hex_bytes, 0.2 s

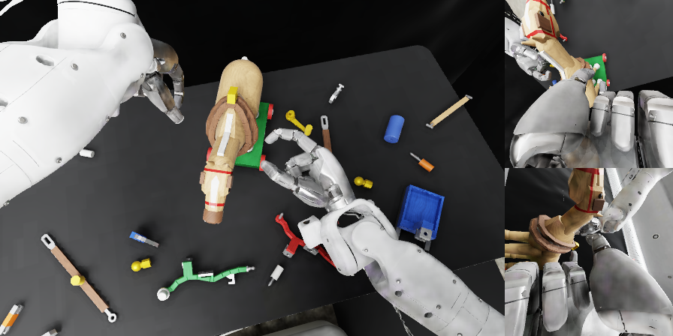R 26 511 207, -96 -19 20, -15 -22 -96, 38, tips -43 -77 196, -39 -123 196, -18 -80 94, 2 -81 88, 23 -81 82. L -127 490 277, 9 95 -31, -21 32 92, 24, tips -39 84 193, -39 116 195, -17 77 97, 3 78 91, 24 78 85. Camera 727, 0 94 34, 100 0 0

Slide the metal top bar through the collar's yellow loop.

800800800800800800915800800800800800800800800800800800800800800800A3E7D997281D88370BC35800800800800800800800800800800800800800800800
